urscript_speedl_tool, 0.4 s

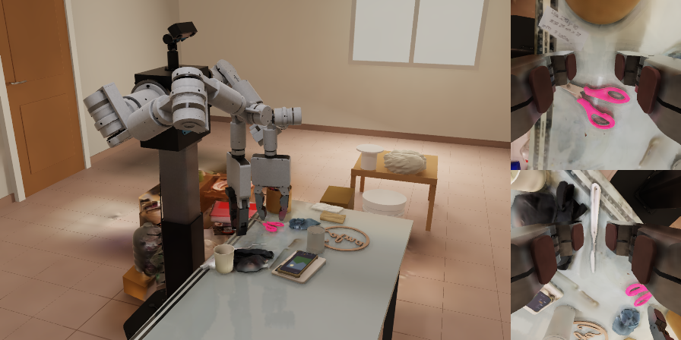R -61 815 1593, -1 100 0, -31 -1 95, 41. L 72 881 1848, 4 99 15, 97 0 -22, 68. Camera 895, 0 34 94, 100 0 0

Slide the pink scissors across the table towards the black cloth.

speedl(in_tool([0.000, 0.000, 0.000, 0.00, 0.00, 0.00]), a=5) # right
rq_move(152) # right
speedl(in_tool([-0.002, 0.010, 0.003, 0.02, 0.01, -0.12]), a=5) # left
rq_move(87) # left
